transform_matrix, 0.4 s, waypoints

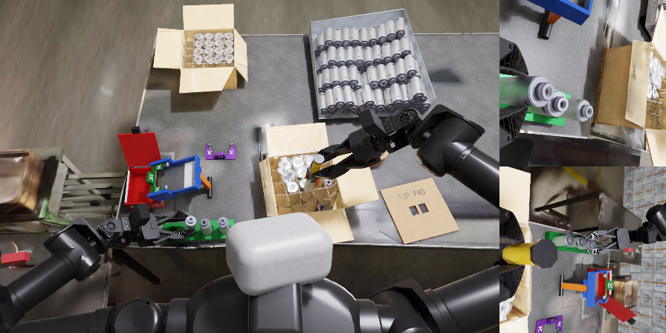R 399 -131 292, -12 79 -61, 99 15 0, 22. L 314 231 80, 29 -78 -55, -94 -35 0, 32. Camera -38 29 1153, 46 2 -89, 1 -100 -1
right matrix: -0.087 0.989 -0.118 0.399 0.599 0.146 0.787 -0.131 0.796 -0.002 -0.606 0.292; gripper: 0.022
left matrix: 0.186 -0.938 0.293 0.314 -0.514 -0.347 -0.784 0.231 0.837 -0.004 -0.547 0.080; gripper: 0.032

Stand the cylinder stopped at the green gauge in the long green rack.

right matrix: -0.087 0.989 -0.117 0.399 0.599 0.146 0.787 -0.131 0.796 -0.002 -0.606 0.292; gripper: 0.000
left matrix: 0.164 -0.938 0.305 0.312 -0.435 -0.346 -0.831 0.234 0.885 0.004 -0.465 0.073; gripper: 0.000
